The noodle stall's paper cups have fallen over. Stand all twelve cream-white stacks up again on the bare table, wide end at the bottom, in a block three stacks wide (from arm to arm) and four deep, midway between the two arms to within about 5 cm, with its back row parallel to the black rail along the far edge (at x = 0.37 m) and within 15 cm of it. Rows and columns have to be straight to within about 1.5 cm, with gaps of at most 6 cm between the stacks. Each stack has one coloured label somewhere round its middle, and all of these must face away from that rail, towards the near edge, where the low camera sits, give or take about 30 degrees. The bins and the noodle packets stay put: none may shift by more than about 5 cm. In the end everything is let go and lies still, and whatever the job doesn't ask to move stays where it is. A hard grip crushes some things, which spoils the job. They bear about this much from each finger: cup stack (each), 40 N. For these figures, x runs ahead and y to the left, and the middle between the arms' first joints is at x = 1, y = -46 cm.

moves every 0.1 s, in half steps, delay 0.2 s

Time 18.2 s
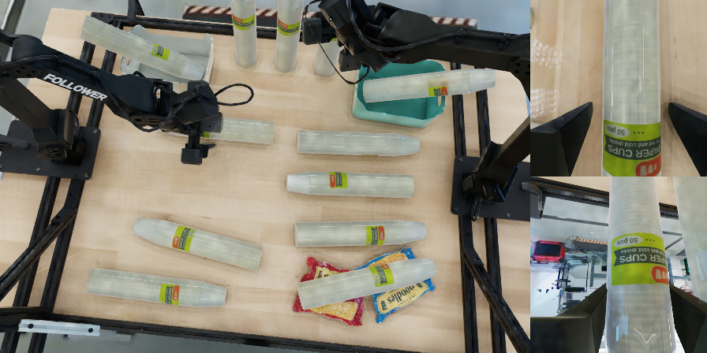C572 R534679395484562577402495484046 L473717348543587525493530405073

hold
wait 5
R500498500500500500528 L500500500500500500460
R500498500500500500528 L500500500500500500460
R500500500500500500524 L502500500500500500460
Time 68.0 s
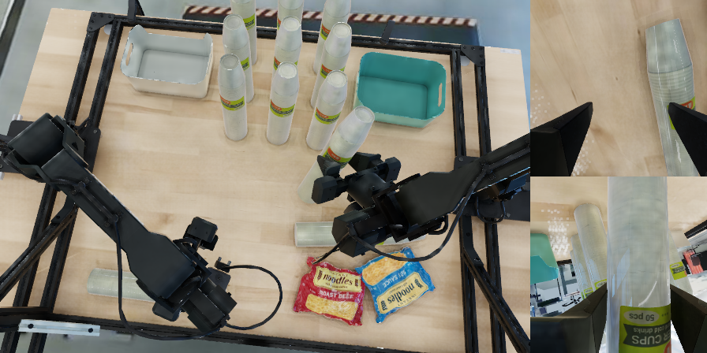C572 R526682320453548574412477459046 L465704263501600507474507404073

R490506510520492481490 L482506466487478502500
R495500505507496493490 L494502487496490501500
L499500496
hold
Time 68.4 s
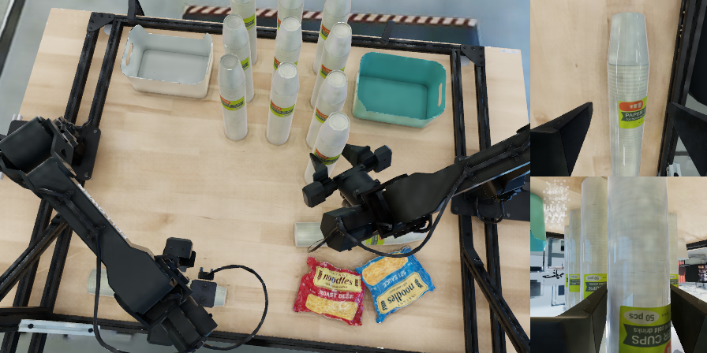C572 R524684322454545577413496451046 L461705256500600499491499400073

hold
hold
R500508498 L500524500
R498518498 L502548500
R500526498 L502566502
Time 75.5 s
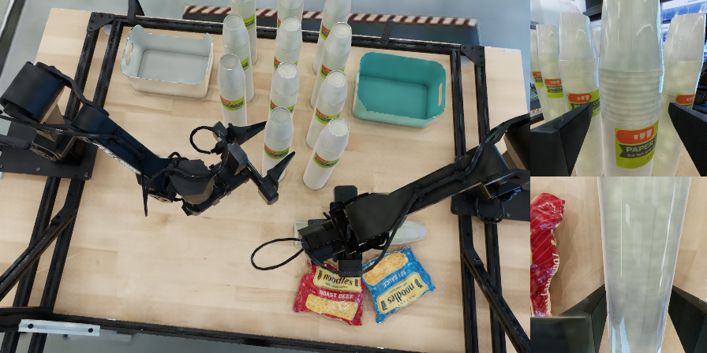C572 R541721290496599513502487599047 L508675325580500560560497420073

R493448515502494502490 L456504463
R494432513503490505490 L441504455
R479434480506472511490 L447500456494502501500
R467444449507456516490 L462498463489504502500
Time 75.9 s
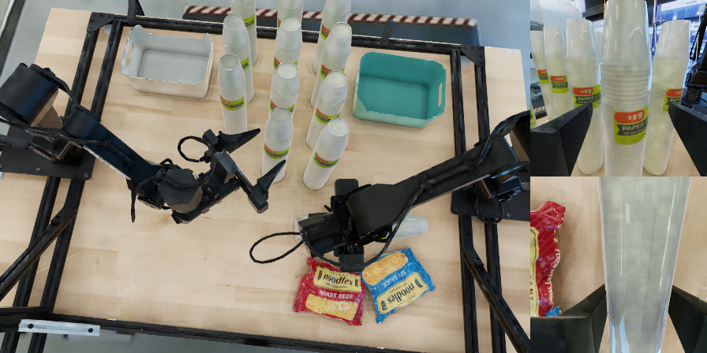C572 R540712292494599514499486599047 L501676318580500560560497420073

R454458443507448516490 L484496475475508502500
R449468454506448513490 L498494479465512504500
R446474464506450511490 L505492483454510508500
R446476464506450513490 L506496481451510511500
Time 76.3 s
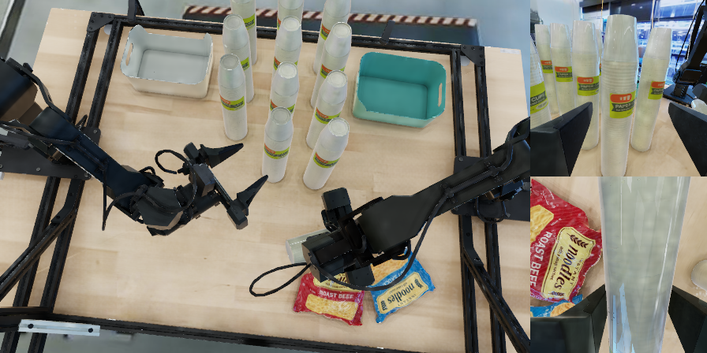C572 R531703282480597514469481593047 L496675313583510556556485419073

R444476461506448513490 L504494480444508516500
R440476461508446514490 L502498478439506523500
R438474462510446514490 L494500475433502533500
R439474465510446512490 L489498470428496536500
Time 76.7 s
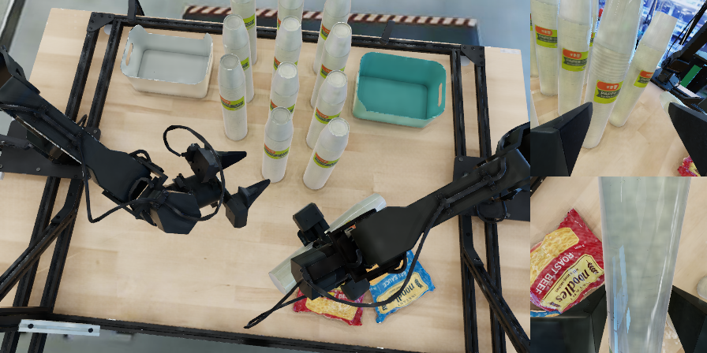C572 R518698274468594507440474575047 L497674309582538542556462426073

R441472469512448512490 L486496465428490538500
R443472475514450513490 L482496462430488538500
R444472484516450511490 L481492460432484540500
R445472492520452512490 L480488456431482542500
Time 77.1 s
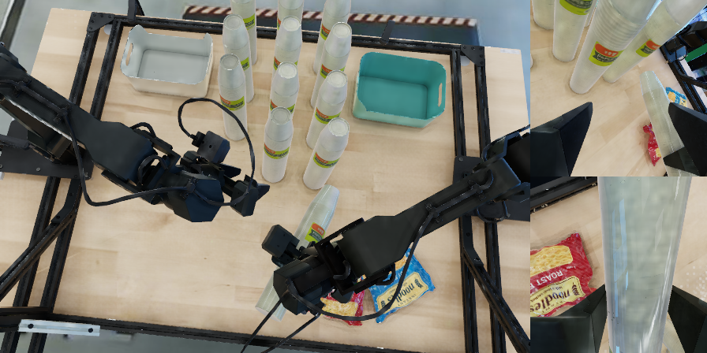C572 R506693266458591501420463547047 L494674302566573519571447454073

R445470498522452512490 L478484453433478543500
R447472501525454511490 L478482453437474543500
R453474502523460510490 L483480460446476539500
R463476503521466510490 L486480465455478535500
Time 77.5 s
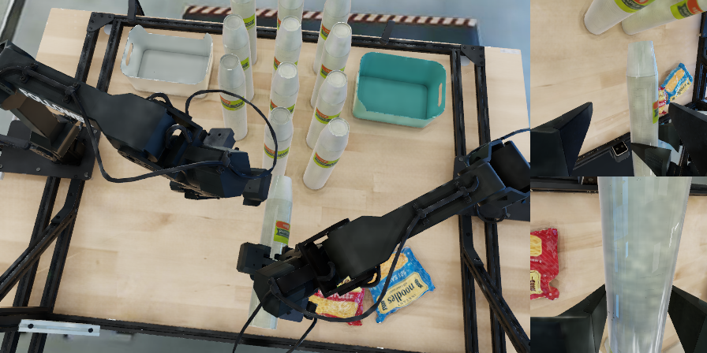C572 R495687264452588498413452511047 L490671293541591489590458490073

R475484502513478506490 L490486476469484523500
R484490501509486504490 L493492484481490515500
R492496501504494503490 L497498493493496507500
R498498502
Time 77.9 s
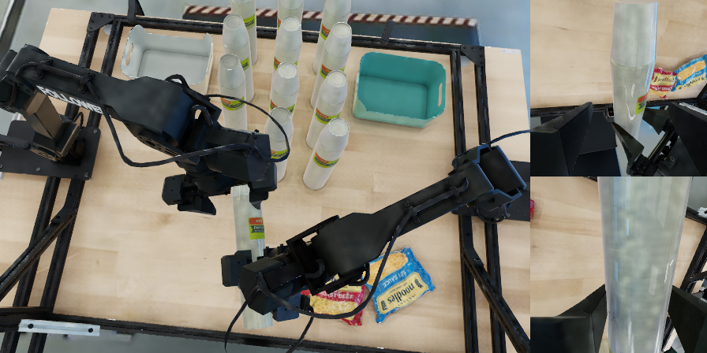C572 R489684264448586498415448491047 L488668288528592472596474510073

hold
hold
hold
hold
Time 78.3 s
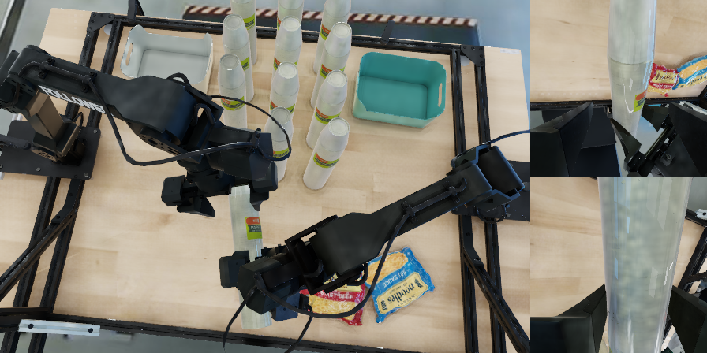C572 R489684264448585498415448489046 L488668287527592471596475511073

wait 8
L510524492
L520548481
L523566476500498502500
L522568478
L517552485
L510534490
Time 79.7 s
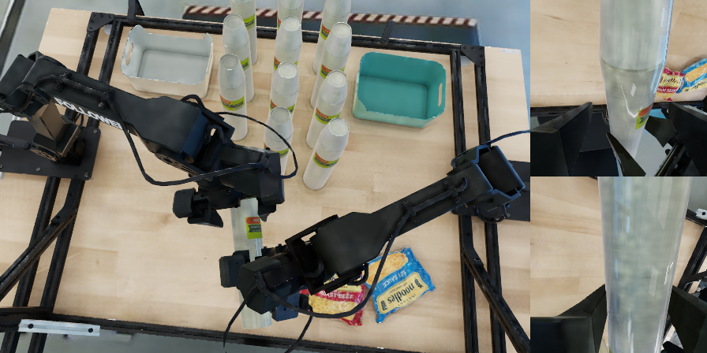C572 R489684264448585498415448489046 L492679283526592471596476512073

L505512497
L502504500
hold
hold
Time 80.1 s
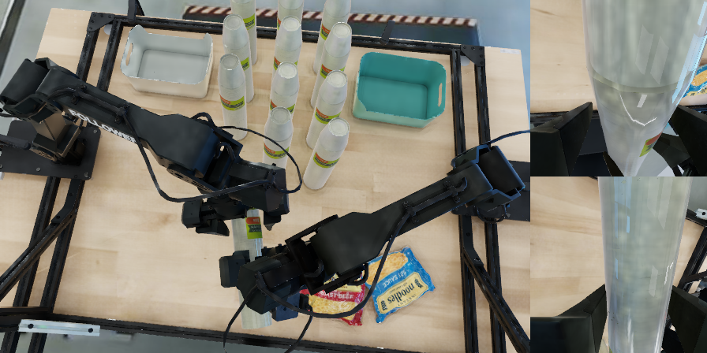C572 R489684264448585498415448489046 L493683282526592471596476511073

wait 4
L500502500498500500492
L500502500500500500492
L498500500500500500485
L500496498500500498485
L500500500500500500485
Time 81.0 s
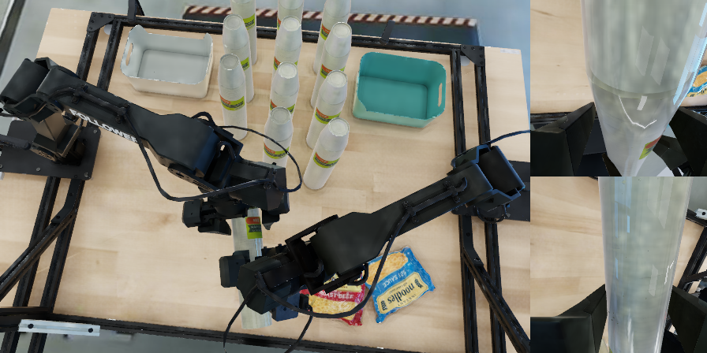C572 R489684264448585498415448489046 L493683282526592471596476511063

L500500500500500500485
L500500500500500500485
L500500500500500500485
L500500500500500500485
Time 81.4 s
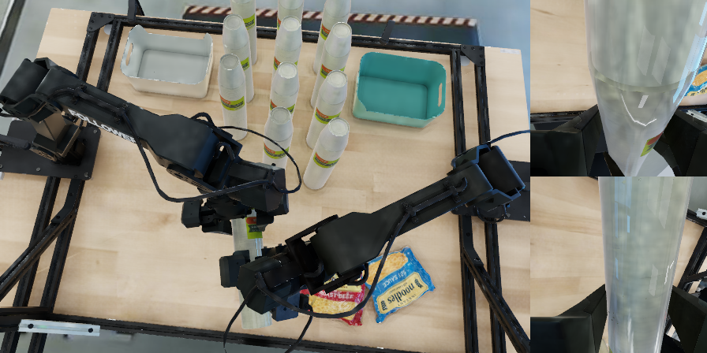C572 R489684264448585498415448489046 L493683282527592471596476511049

L500500502500500500492
L500500500500500500492
L500500500500500500492
hold
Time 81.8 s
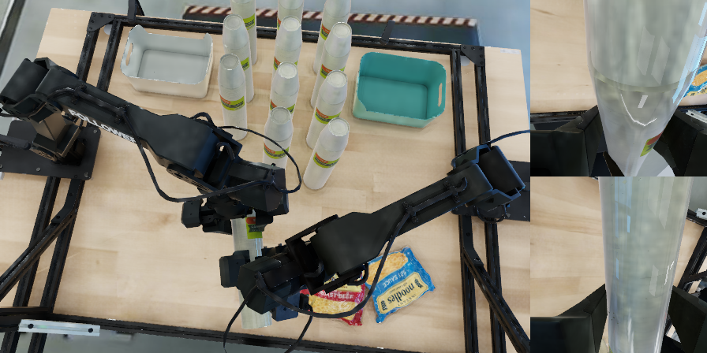C572 R489684264448585498415448489047 L493683282527592471596476511048

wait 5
R500500500500500500527
R500500500500500500527
R498500500500500500523
R500500500500500500506
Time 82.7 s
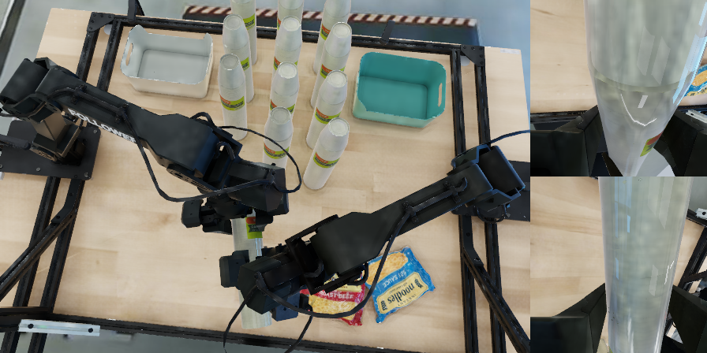C572 R489684264448585498415448489067 L493683282527592471596476512048

hold
hold
hold
R508484499
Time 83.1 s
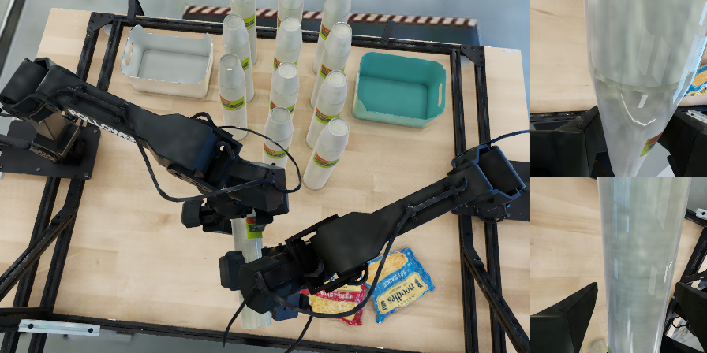C572 R489684264448585498415448489072 L493683282527592471596476512048

R516468499
R533442500 L497500516510506492490
R545426498 L492500531519512483490
R537442499 L485498560539524466490
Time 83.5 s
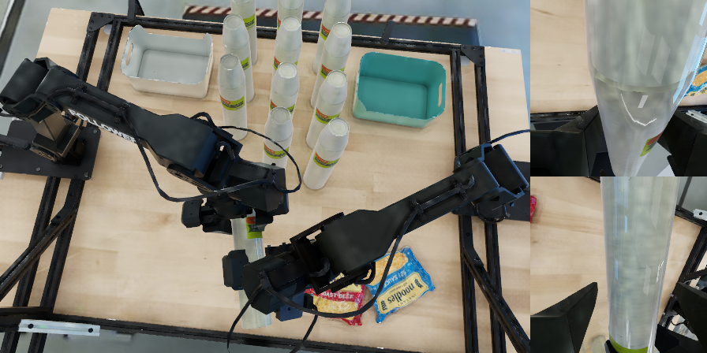C572 R492678264448585498415448489072 L493683283527592472596475510048

R525464498 L479496582551534456490
R510486502 L480492590560542452490
R504496501 L482486588562544452490
L488486579563546455490
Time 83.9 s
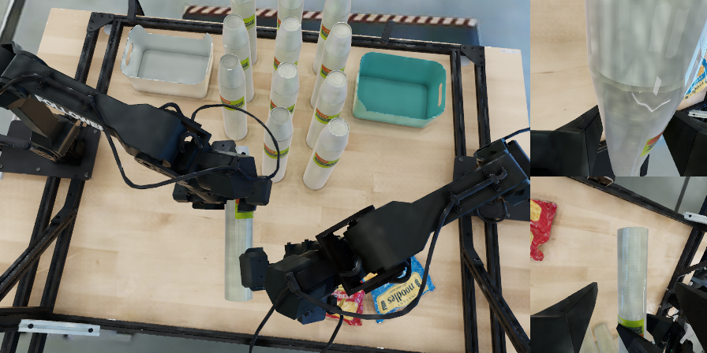C572 R498669264448585498415448489072 L489682297548588492585452477047

L493484574560548458490
L494484564562552460490
L495484562562552460490
L494486556564550463490
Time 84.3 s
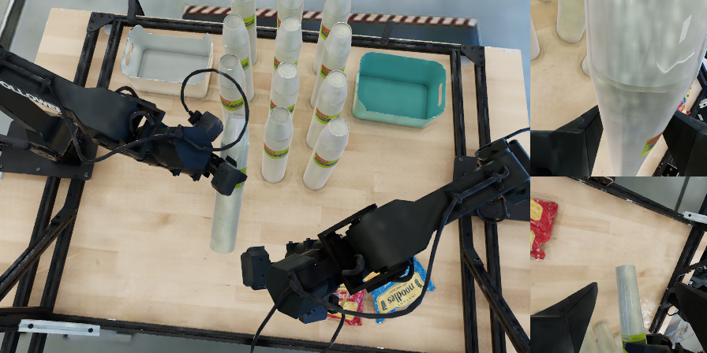C572 R498669264448585498415448489072 L488679312571570504552450431047

L491488551566548463490
L489490541561542468490
L488494534554536473490
L490496521538526482490
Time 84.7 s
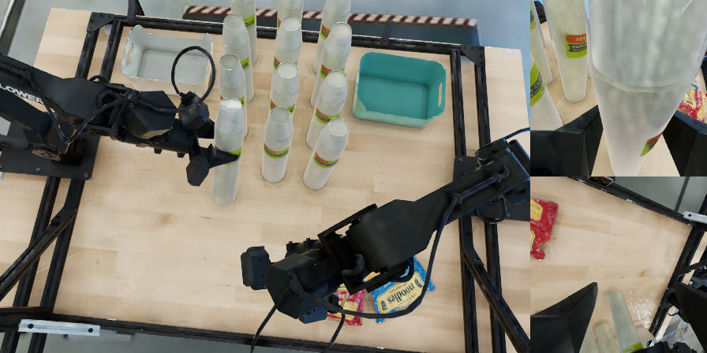C572 R498669264448585498415448489072 L486676322587549502514480403047

L494498513525516488490
L497496504509506494490
hold
hold
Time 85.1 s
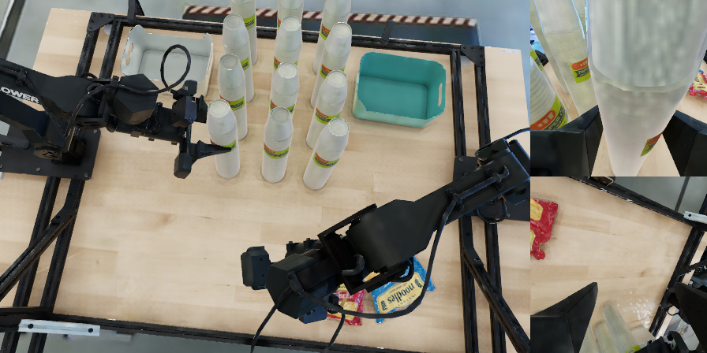C572 R498669264448585498415448489072 L485676325591541499500498400047

hold
hold
L502508502
L503518505
L504526503
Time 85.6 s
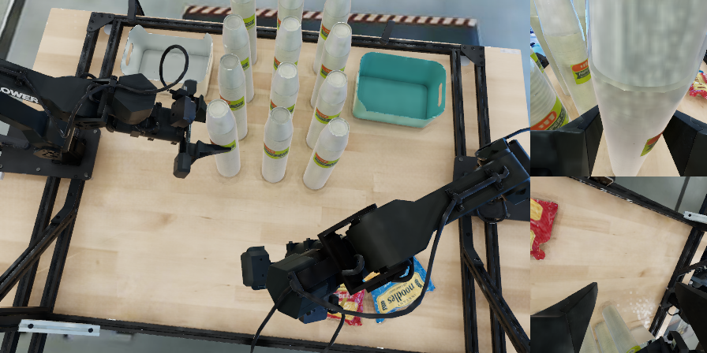C572 R498669264448585498415448489072 L485676325591540498500497400047

L504526501
L502520500
L500512500
L500506500
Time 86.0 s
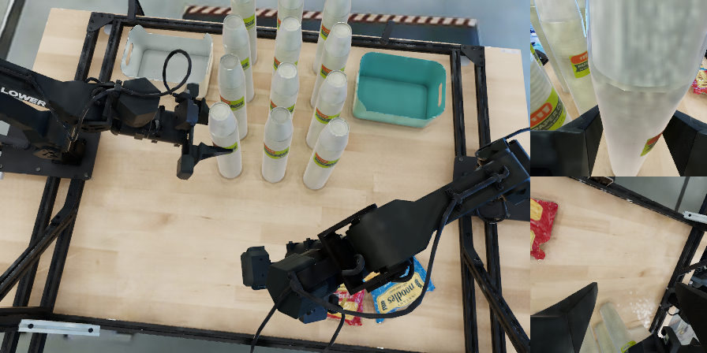C572 R498669264448585498415448489072 L486680326592540499500497400047

hold
hold
hold
L500502500500500498528
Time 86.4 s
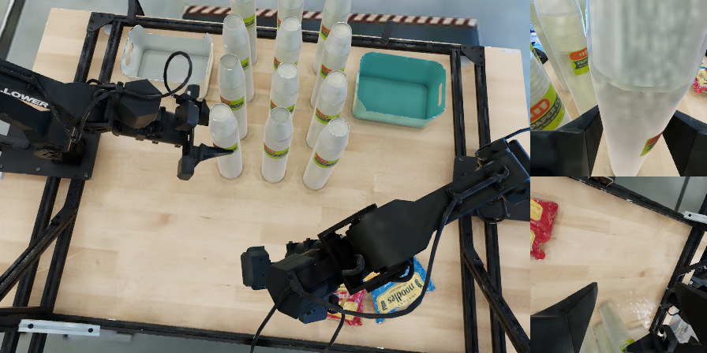C572 R498669264448585498415448489072 L486681326591540499500497400047

L500500500500500498528
L500500500500500500520
hold
hold
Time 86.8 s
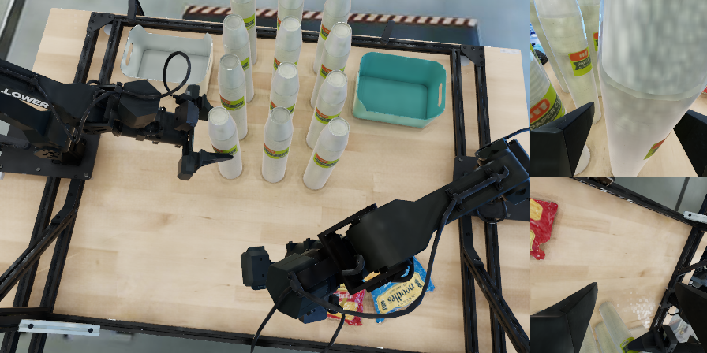C572 R498669264448585498415448489072 L486681326592540499500497400073

hold
hold
L488494500
L476490500
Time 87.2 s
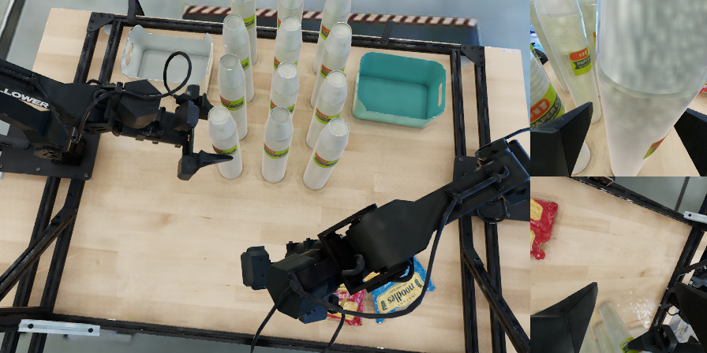C572 R498669264448585498415448489072 L486681326592540499500497400073

L445478500
L421470500
L421466500
L433462500498502500500
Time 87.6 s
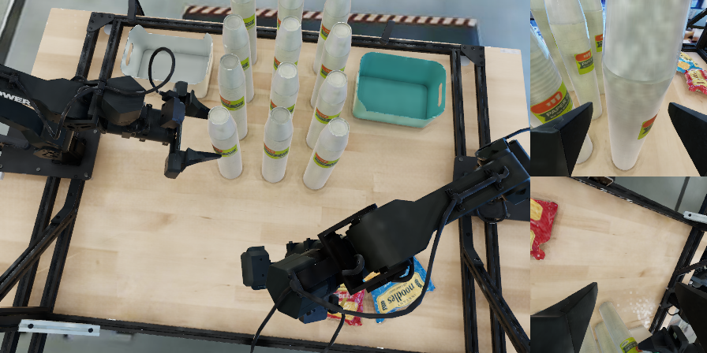C572 R498669264448585498415448489072 L476676326592539498499497400073

L457468500
L480474500498504500500
L494486501
L498494500
